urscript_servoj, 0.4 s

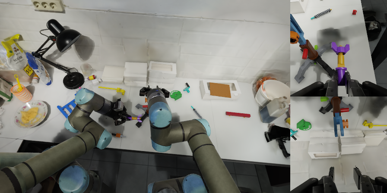R joints 104 -117 134 -162 -97 11, 419 -59 366, 81 9 -58, -5 100 8, 39. L joints 56 -109 142 -151 -115 -129, 334 69 186, 10 -58 -81, -99 -2 -11, 15. Camera -96 -38 1053, 56 2 -83, 6 -100 2
servoj([1.8100, -2.0449, 2.3367, -2.8244, -1.6879, 0.1837]) # right
rq_move(142) # right
servoj([0.9803, -1.8959, 2.4862, -2.6384, -2.0010, -2.2445]) # left
rq_move(211) # left

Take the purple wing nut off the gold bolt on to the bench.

servoj([1.6903, -2.0019, 2.2566, -2.4601, -1.5500, 0.5244]) # right
rq_move(143) # right
rq_move(255) # left
